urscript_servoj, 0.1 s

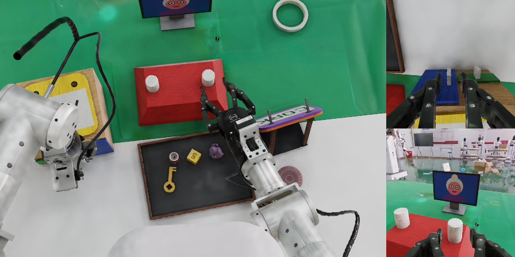R joints 24 8 -116 50 11 15 92, 550 -95 101, 89 27 -38, 29 -96 0, 51. L joints -67 -31 148 -67 -55 83 56, 412 233 116, 1 1 -100, -9 100 1, 33. Camera 139 1 1314, 25 -3 -97, -11 -99 0
servoj([0.4217, 0.1473, -2.0213, 0.8766, 0.1887, 0.2572, 1.6004]) # right
rq_move(146) # right
servoj([-1.1701, -0.5360, 2.5873, -1.1687, -0.9553, 1.4572, 0.9754]) # left
rq_move(185) # left

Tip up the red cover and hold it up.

rq_move(147) # right
servoj([-1.1947, -0.5371, 2.6203, -1.1461, -0.9875, 1.4387, 0.9680]) # left
rq_move(184) # left
